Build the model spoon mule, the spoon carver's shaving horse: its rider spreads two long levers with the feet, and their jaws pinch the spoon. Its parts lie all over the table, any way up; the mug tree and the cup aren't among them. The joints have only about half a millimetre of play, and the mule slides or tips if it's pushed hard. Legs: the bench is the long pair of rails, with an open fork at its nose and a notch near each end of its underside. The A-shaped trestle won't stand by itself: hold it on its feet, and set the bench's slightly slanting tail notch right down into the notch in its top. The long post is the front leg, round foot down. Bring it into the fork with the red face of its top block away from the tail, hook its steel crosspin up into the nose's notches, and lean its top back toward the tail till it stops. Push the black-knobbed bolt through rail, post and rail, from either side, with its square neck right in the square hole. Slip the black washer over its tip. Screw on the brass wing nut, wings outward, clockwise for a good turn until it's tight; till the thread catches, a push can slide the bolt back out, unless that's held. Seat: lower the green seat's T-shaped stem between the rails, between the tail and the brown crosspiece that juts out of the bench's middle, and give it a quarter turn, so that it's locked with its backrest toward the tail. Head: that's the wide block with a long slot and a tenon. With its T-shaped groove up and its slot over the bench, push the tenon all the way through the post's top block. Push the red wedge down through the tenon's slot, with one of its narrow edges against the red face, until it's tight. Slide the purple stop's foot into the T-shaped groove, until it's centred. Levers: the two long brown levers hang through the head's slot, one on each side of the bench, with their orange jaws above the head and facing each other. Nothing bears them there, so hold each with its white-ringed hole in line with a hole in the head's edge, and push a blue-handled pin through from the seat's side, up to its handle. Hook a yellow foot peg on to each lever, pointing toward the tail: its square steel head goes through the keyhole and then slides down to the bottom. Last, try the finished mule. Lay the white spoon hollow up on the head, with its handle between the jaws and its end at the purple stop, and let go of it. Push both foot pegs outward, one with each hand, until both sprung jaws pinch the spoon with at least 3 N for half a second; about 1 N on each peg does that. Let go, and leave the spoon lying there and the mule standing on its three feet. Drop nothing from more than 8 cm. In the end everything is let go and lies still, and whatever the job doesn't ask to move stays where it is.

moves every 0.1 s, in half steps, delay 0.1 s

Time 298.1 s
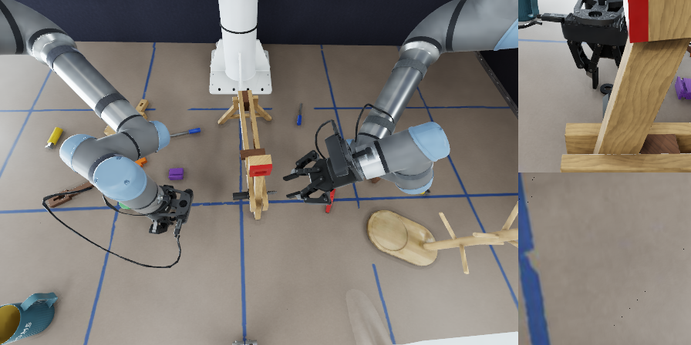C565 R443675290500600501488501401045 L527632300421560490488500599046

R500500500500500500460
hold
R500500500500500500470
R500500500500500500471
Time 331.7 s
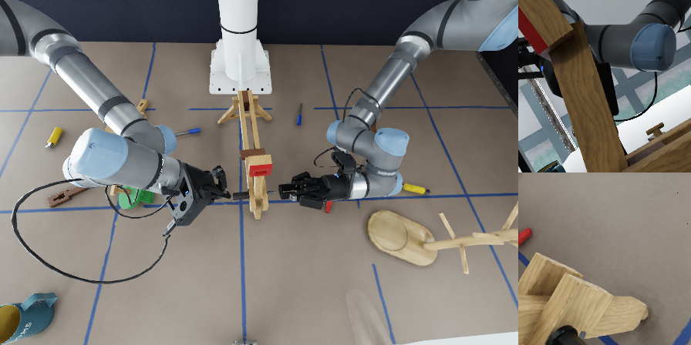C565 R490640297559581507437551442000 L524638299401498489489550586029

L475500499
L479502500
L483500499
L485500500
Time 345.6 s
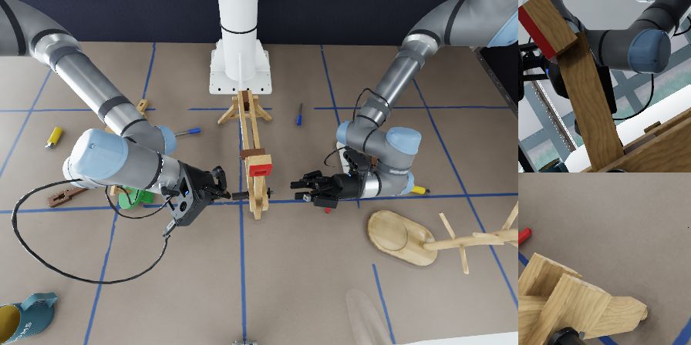C565 R490640297559581507437551442000 L532639301401498489489550586043

hold
hold
hold
L496498501
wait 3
R475484495
R426452491
R400436488
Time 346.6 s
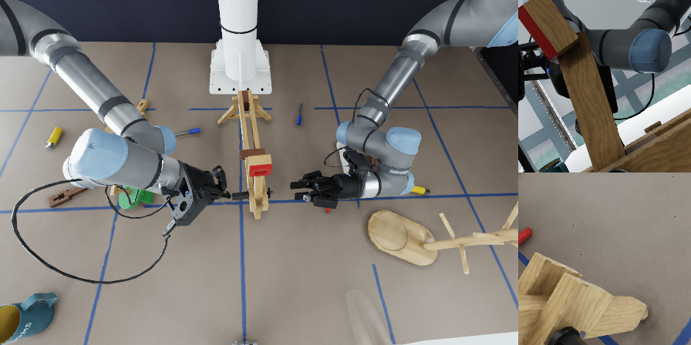C565 R490640297559581507437551442000 L532638300401498489489550586043

R408440486
R435458490
R460474493
R479486494
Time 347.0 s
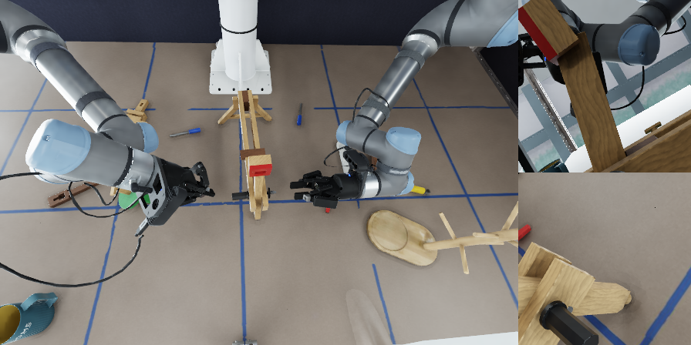C565 R480633296559581507437551442000 L532638300401498489489551586043

R488492495
R493496496
R494498495
R497500497
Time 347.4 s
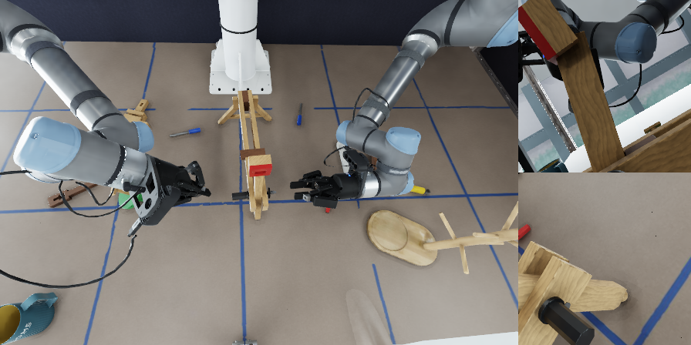C565 R478632296559581507437551442000 L532638301401498489489550586043

hold
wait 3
R490504507
R455514524502504508500
R407522551507510517500
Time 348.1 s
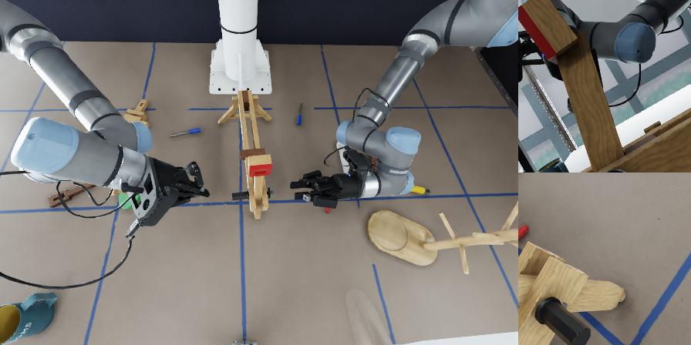C565 R477632295558581507436551442000 L532638301401498489489550586043

R359528581510516528500
R327526606512520534500
R322520616513520536500
R348512606511516530500
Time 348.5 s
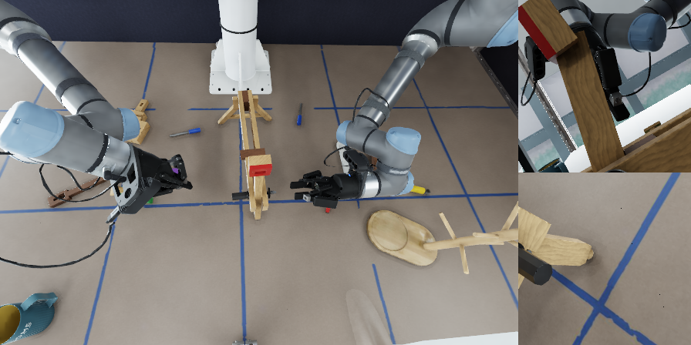C565 R462635303551586506429546447000 L532638301401498489489550586043

R394506579508510521500
R436502550505506511500
R467500529504502505500
R486500517
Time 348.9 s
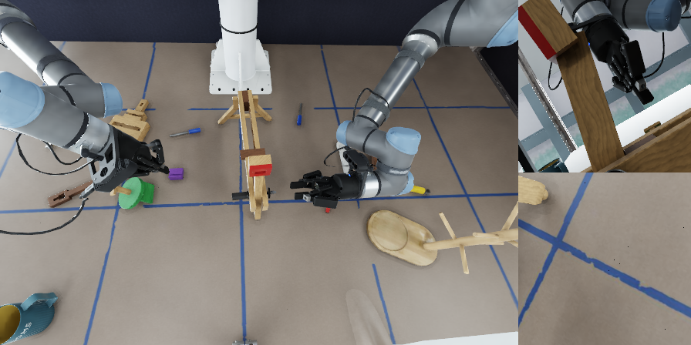C565 R448636313542590507422541453000 L532638301401498489489550586043

R495500510
R500500506
R501500504
hold
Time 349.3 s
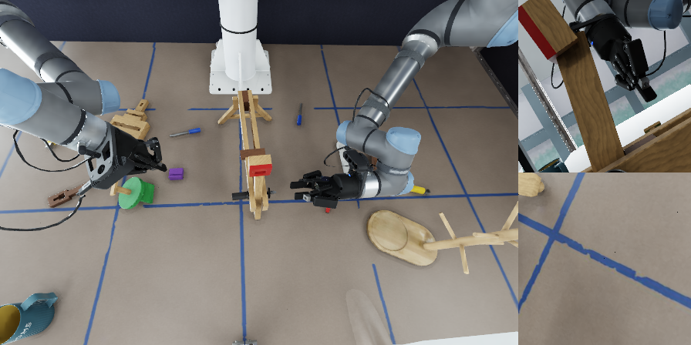C565 R446636314542590508421540453000 L532638301401498489489550586043

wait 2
R485508506501502504500
R441524526504506513500
R373546559510512526500
R299566597514518540500
R323556586513516536500
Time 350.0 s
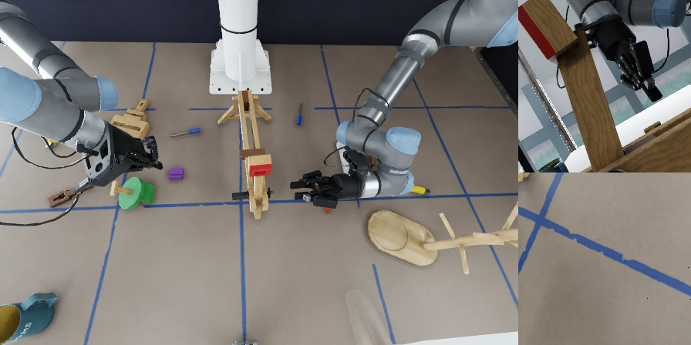C565 R440639318538592509418537456000 L532638301401498489489550586043

R277556619518520545500
R244546649522522552500
R289532625519518542500
R265518649521518548500
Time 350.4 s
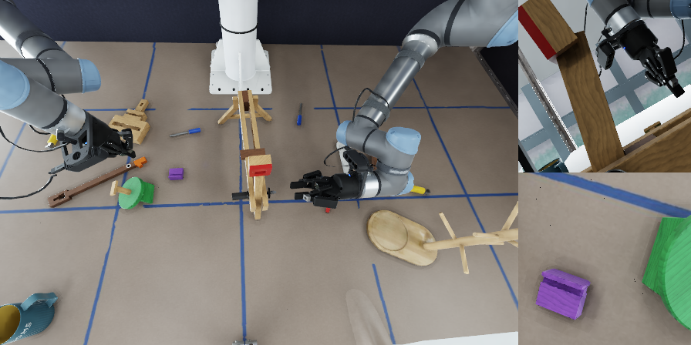C565 R414646331521597513410524465000 L532638301401498489489550586043

R329508612515512535500
R314496626518512539500
R321486628518512539500
R346484613516510533500
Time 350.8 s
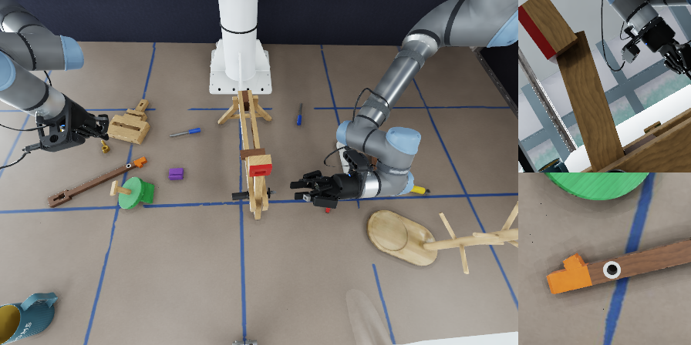C565 R390648347505598520405511472000 L532638301401498489489550586043

R387484584511508524500
R430488552506506515500
R462494528502502508500
R483496511
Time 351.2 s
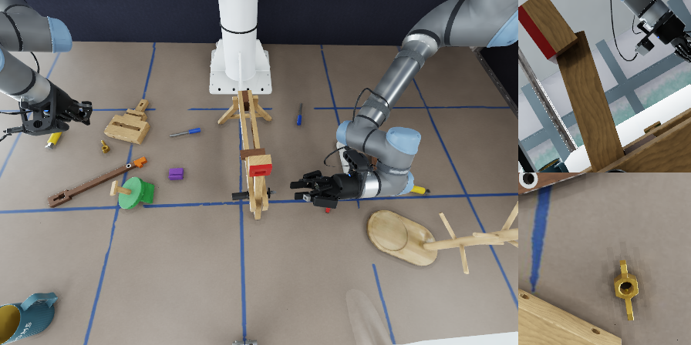C565 R375646358495597525403502476000 L532638301401498489489550586043

R491498505
R496500501
hold
hold
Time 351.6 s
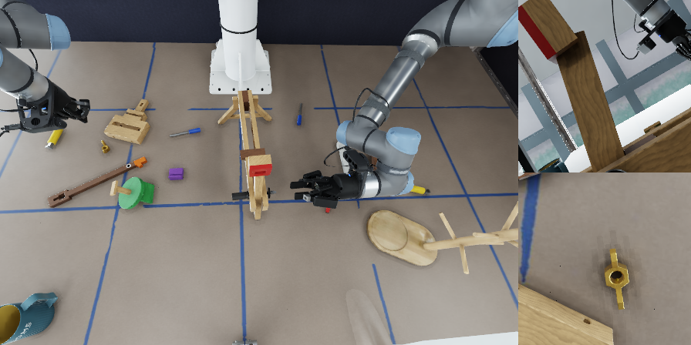C565 R373646359494597525403500476000 L532638301401498489489550586043

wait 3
R504524484500494500500
R510576451502482499500
R520624421502470499500
R523636416502466499500
R520608434502472499500
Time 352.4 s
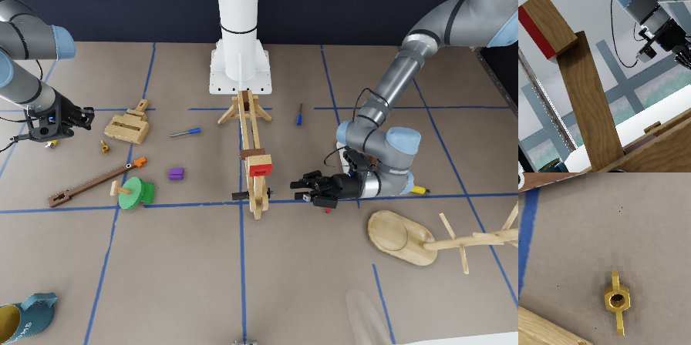C565 R374653355493597525405501470000 L532638301401498489489550586043

R512572457500482500500
R508540477500490500500
R503520489
R501510496
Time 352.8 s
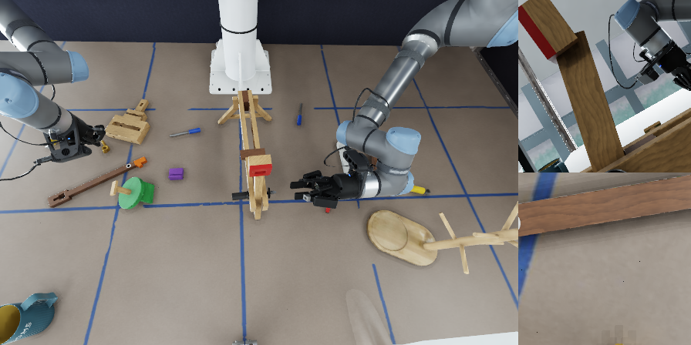C565 R376663348491596525408501462000 L532638301401498489489550586043

R501504498
hold
hold
hold
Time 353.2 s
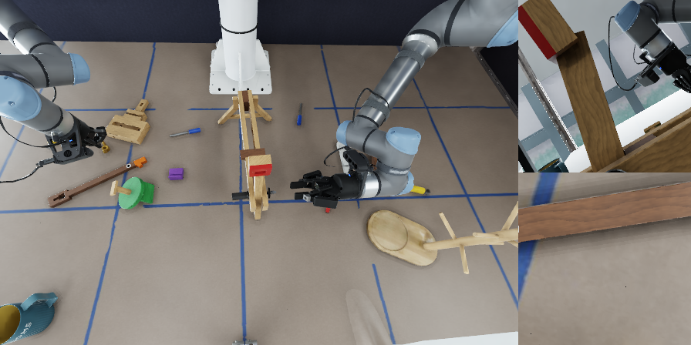C565 R376664348490597524408501461000 L532638301401498489489550586043

hold
R498498501500500500534
R498498501500500500534
R498498501500500500534
R500500500500500500533
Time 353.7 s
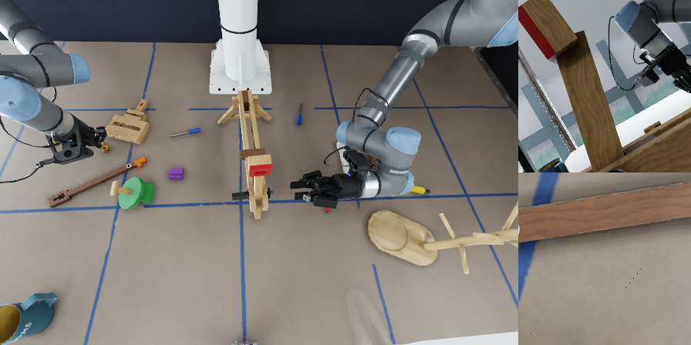C565 R376664348490597524408501461008 L532638301401498489489550586043

R500500500500500500518
hold
hold
hold
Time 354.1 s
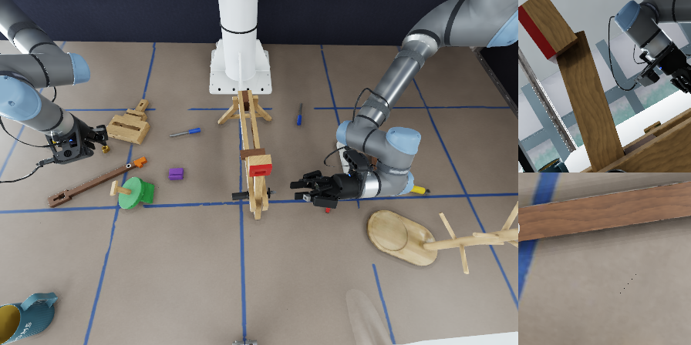C565 R376664348490597524408501461034 L532638301401498489489550586043

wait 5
R498506501
R499512502
R497520505
R497528509
R495534510
R495536512
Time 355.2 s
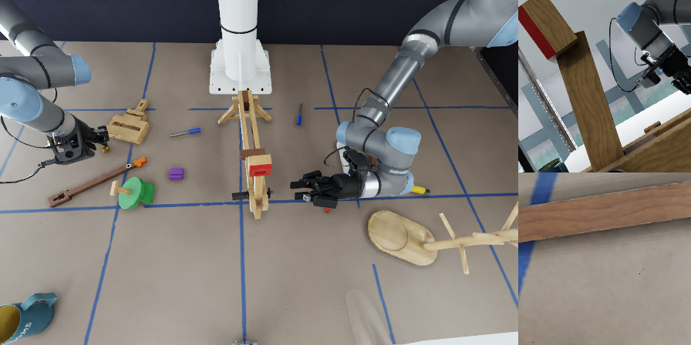C565 R376666348491597524408501461034 L532638301401498489489550586043

R495538512
R495538512
R495532510
R497528509
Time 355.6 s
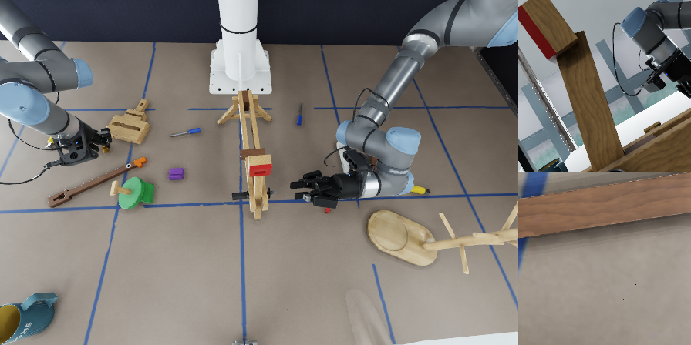C565 R375670349491597524408501461034 L532638301401498489489550586043

R496522507
R498518507
R497512505
R499508502
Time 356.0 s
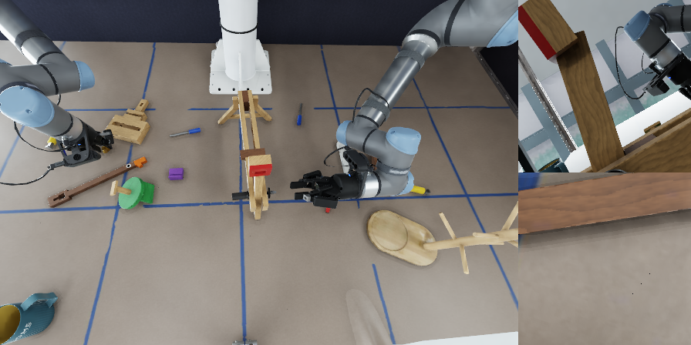C565 R375673350491597524408501461034 L532638301401498489489550586043

R499504502501500502466
R499502502501500502466
R499502502501500502466
hold
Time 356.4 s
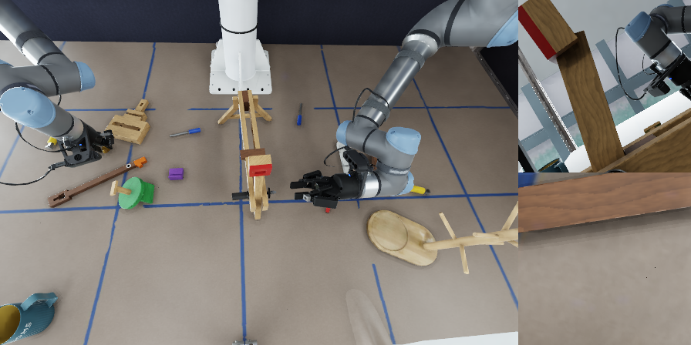C565 R375674350490596524408501461027 L532638301401498489489550586043

R501500502500500500480
R501500502500500500480
R501500502500500500480
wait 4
R500494500
R500488500
R500478500
R501468498
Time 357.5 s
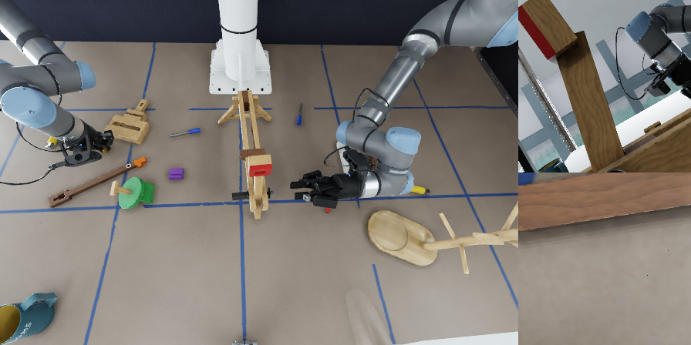C565 R375673350490596524408500461020 L532638301401498489489550586043

R499462496
R499458496
R499458496
R501460496
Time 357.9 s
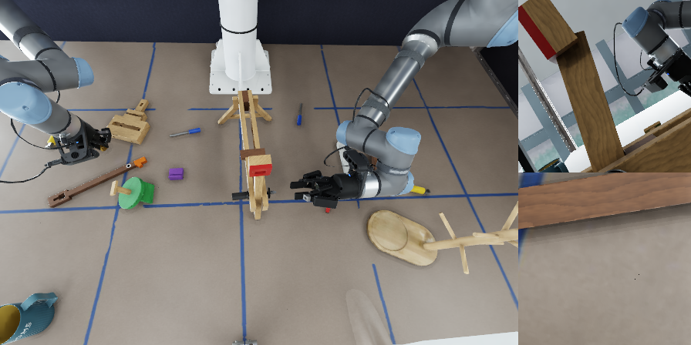C565 R375669350490596525408500461020 L532638301401498489489550586043

R501464498
R501470498
R499478498
R499484498
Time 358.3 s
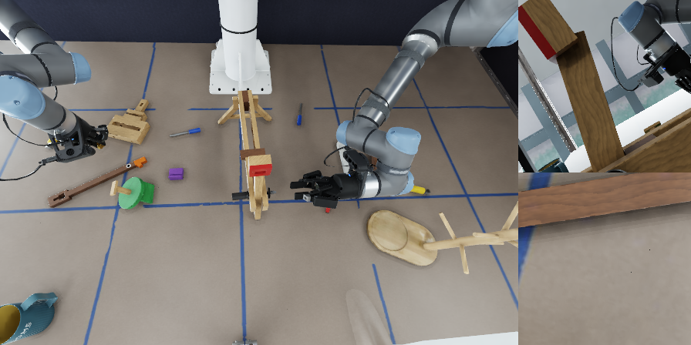C565 R375665350490596525408500461020 L532638301401498489489550586043

R499490498
R499494498
R499496498
hold
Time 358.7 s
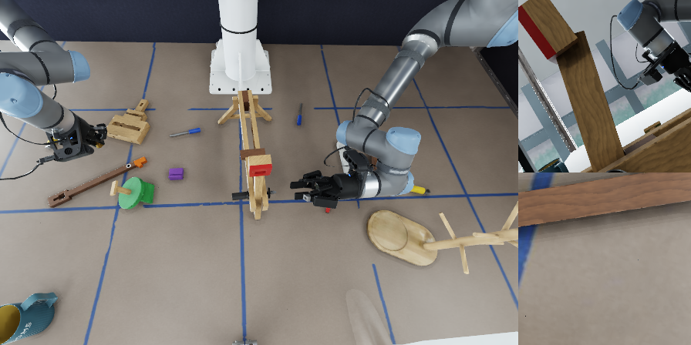C565 R375664350490596524408500461020 L532638301401498489489550586043

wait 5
L498496501501500502500
L494482502500498508500
L487458506501494518500
L482430510505490530500
L480402518506486542500
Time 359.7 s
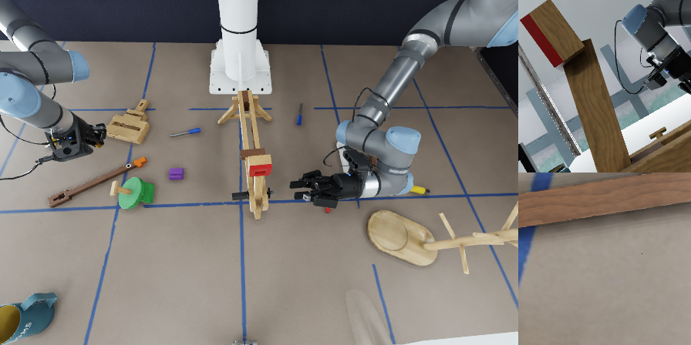C565 R375664349490596524408500461020 L531636300401495488487550585043

L484372524510484553500
L493344531513482565500
L505322538518482576500
L523306543523482585500
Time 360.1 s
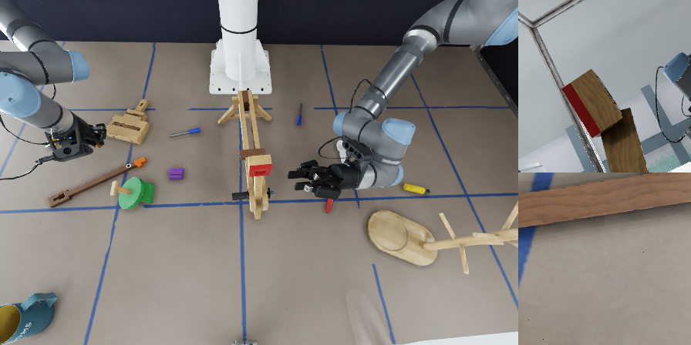C565 R375664349490596524408500461020 L529621303405475481471543586043

L545296547529482591500
L569296548534484599500
L591302548538486601500
L610316547542490604500
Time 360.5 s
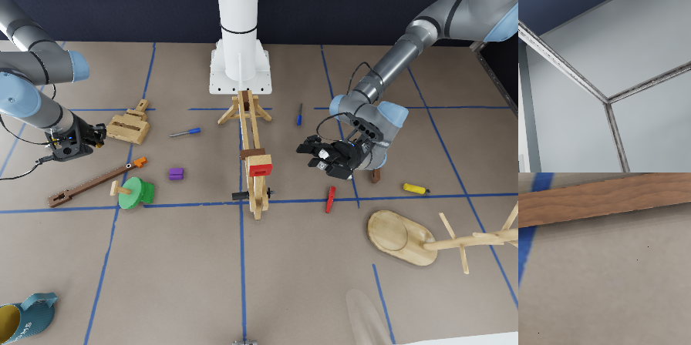C565 R375664349490596524408500461020 L533596308422445470453519586043

L626334544545492603500
L635358539547496601500
L636382535545498595500
L631408528543500589500
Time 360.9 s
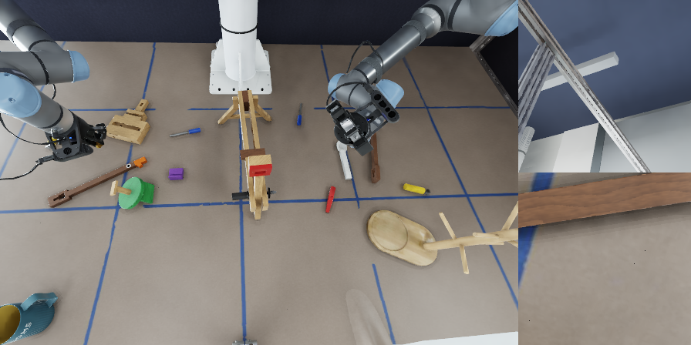C565 R375664350490596524408500461020 L547575313453424455449482584043

L619432523540502580500
L604452519535502569500
L584468515529502556500
L560482511522502539500
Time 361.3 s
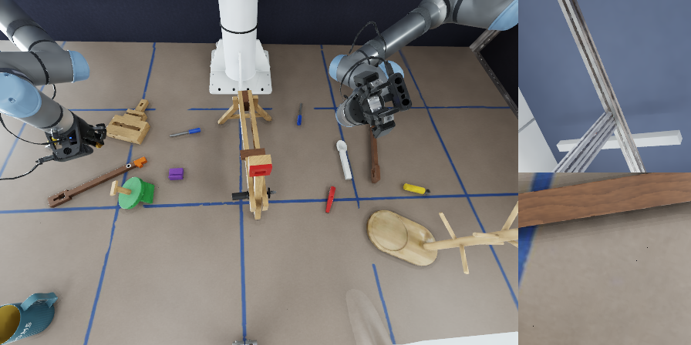C565 R375664350490596524408500461020 L561565316480421442460453579043

L538492508514502525500
L523498506508502514500
L511500503504502507500
L505502503
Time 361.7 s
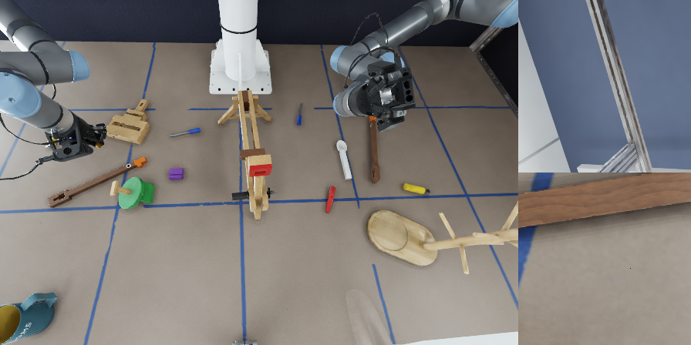C565 R375664350490596524408500461020 L567563317490423437468443575043

hold
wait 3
L505500496501500502500
L519494486504498507500
L543486470506498515500
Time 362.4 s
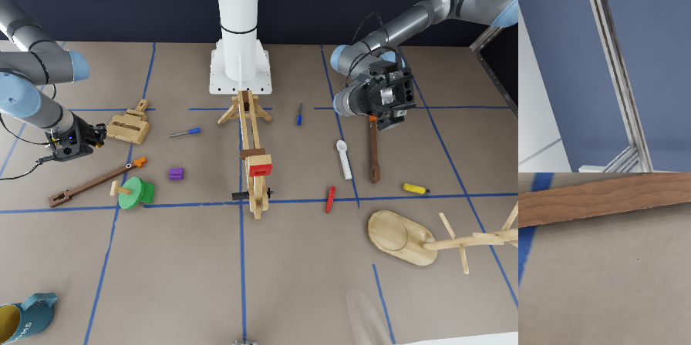C565 R375664350490596524408500461020 L568563317491423436469441575043

L573476451509498524500
L607466433511498536500
L638458417512498547500
L671450407511498559500
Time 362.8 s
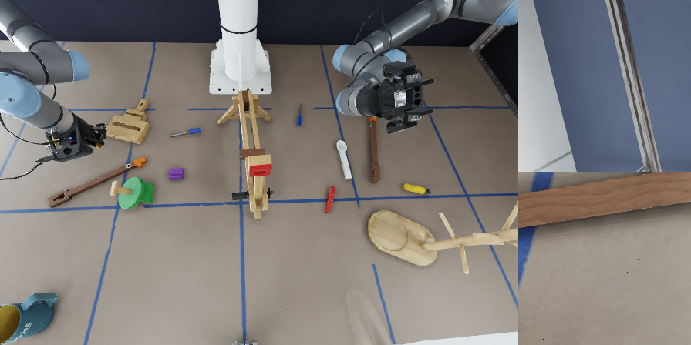C565 R375664350490596524408500461020 L575561312498425433475436572043

L699444403510498570500
L726440405507498581500
L750438413502496591500
L697452439499496573500
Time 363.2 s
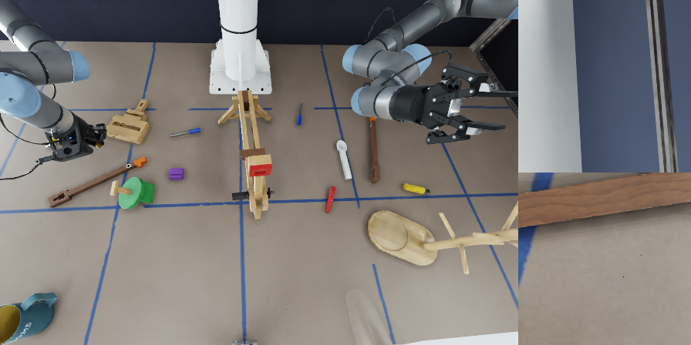C565 R375664350490596524408500461020 L598555300519431430494428569043

L710454450494494579500
L723456463486494588500
L751456473480492600500
L702466484480492581500
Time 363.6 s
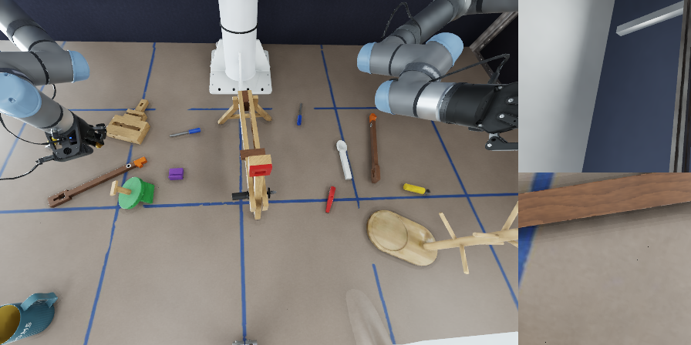C565 R375664350490596524408500461020 L624549293542441431517431570043

L712468497474490587500
L717472513467488593500
L732476529457484602500
L739480546447480610500
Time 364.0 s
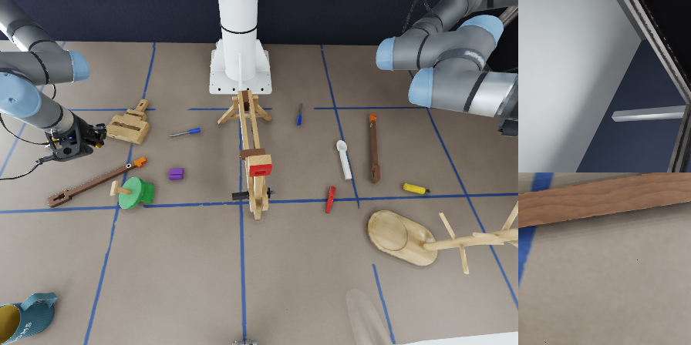C565 R375664350490596524408500461020 L650546292565455439538449577043

L733488560439476612500
L715494572433472610500
L695502580429470607500
L669506585430468600500
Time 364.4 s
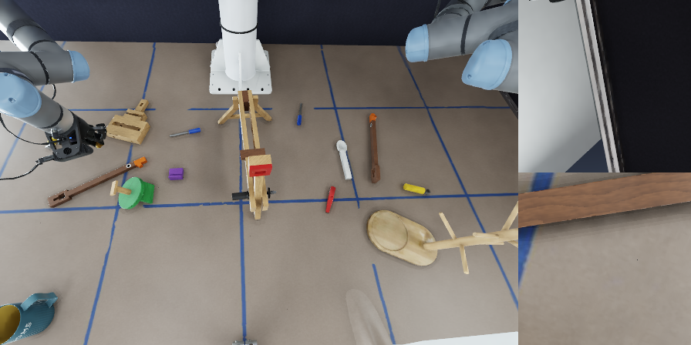C565 R375664350490596524408500461020 L678544298586478453545489588043

L647510586429466592500
L621514585433466585500
L599514579439466575500
L579514570444468565500
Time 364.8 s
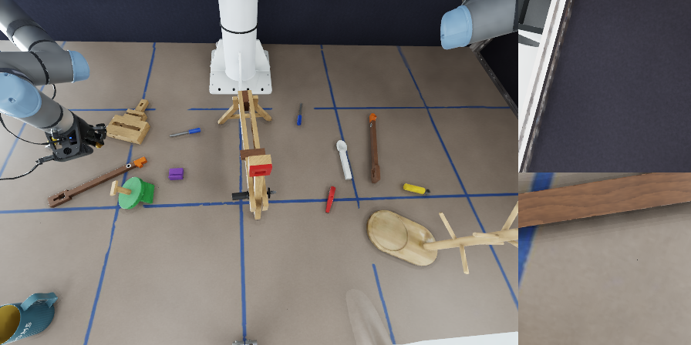C565 R375664350490596524408500461020 L697545308595504468529531591043

L560512561453472554500
L546508549463476542500
L532506536471482529500
L519502523482488518500
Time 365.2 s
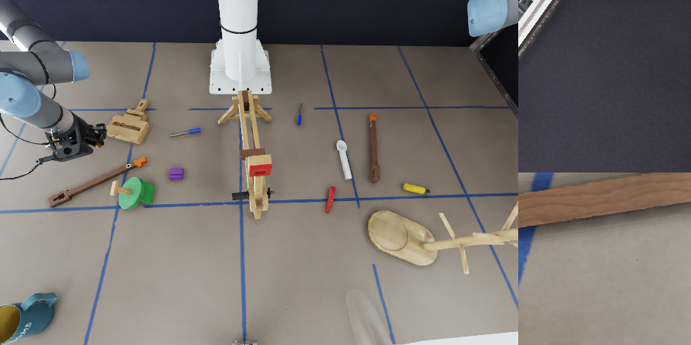C565 R375664350490596524408500461020 L705547316595521477509553584043

L512500513488494510500
L509498508495496506500
L506498505
L504496501
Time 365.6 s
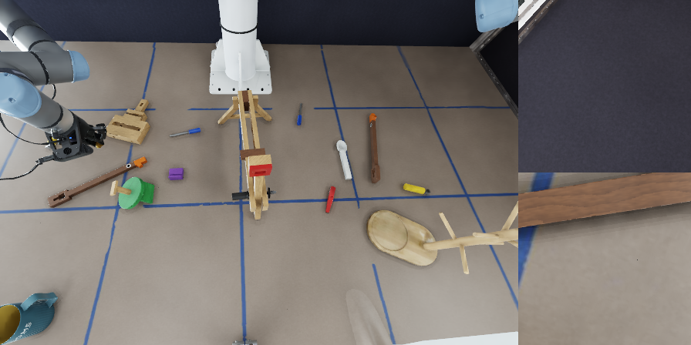C565 R375664350490596524408500461020 L707548318594525479502558581043

L502496501
hold
hold
hold
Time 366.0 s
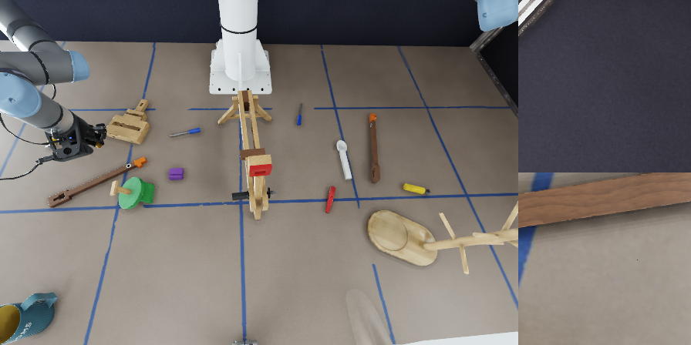C565 R375664350490596524408500461020 L707548318594526480501559581043

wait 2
L498508501499500502500
L495526506493498511500
L488554514484496524500
L478588525476492538500
L465620536466486554500
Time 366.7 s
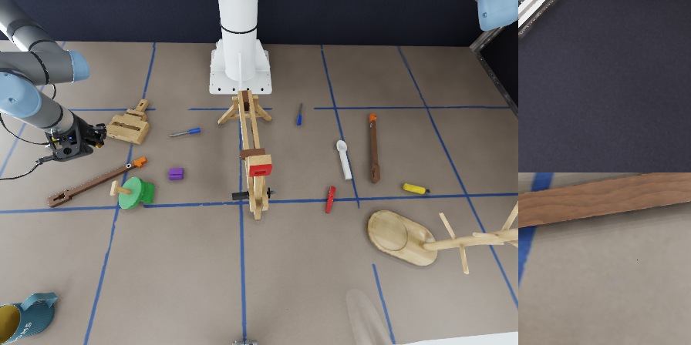C565 R375664350490596524408500461020 L707550319593529479498561579043

L448648549460478570500
L428668559456470582500
L405680572455462593500
L381684583454452599500
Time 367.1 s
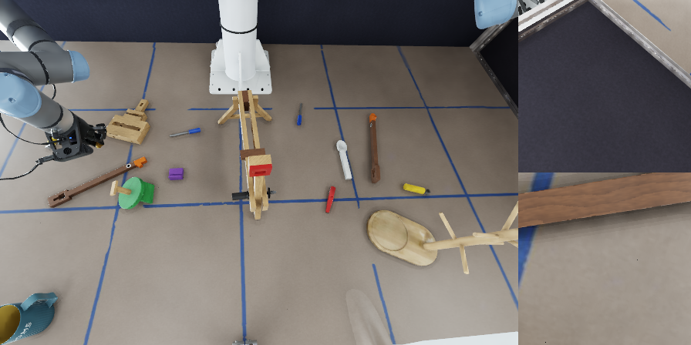C565 R375664350490596524408500461020 L701566324584550480475569568043

L359680594460444604500
L338666602465436606500
L324648609473432606500
L315624614482428601500
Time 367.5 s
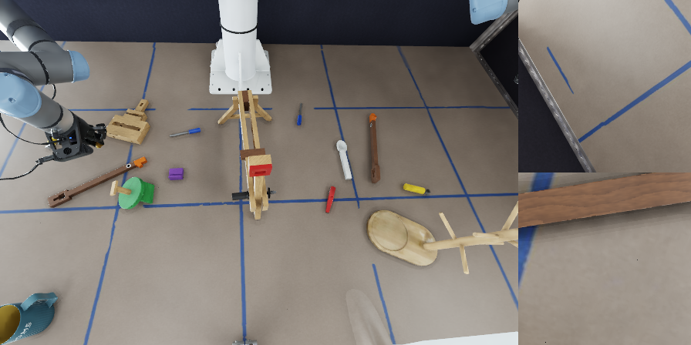C565 R375664350490596524408500461020 L686588334560578484434560546043

L311600617491428597500
L317576615499430588500
L332554608504436578500
L351534596509444566500
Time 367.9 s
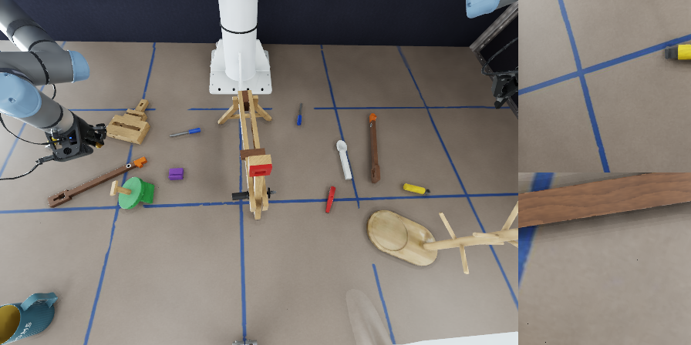C565 R375664350490596524408500461020 L664601348527596492406528519043

L378520580510454553500
L409510560509466539500
L441506540507478525500
L466504525505488515500
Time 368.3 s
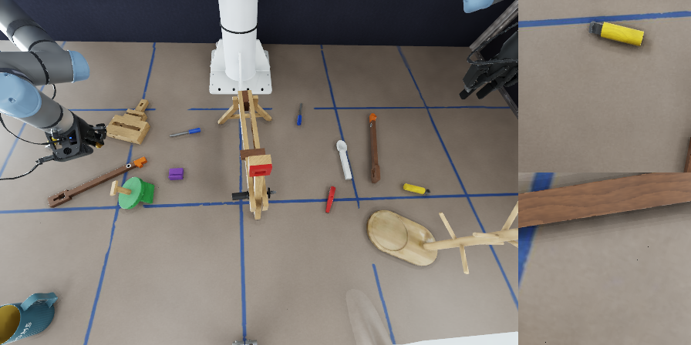C565 R375664350490596524408500461020 L648604357505600498400505499043

L484502515502494508500
L492502509
L495502506
L497502505
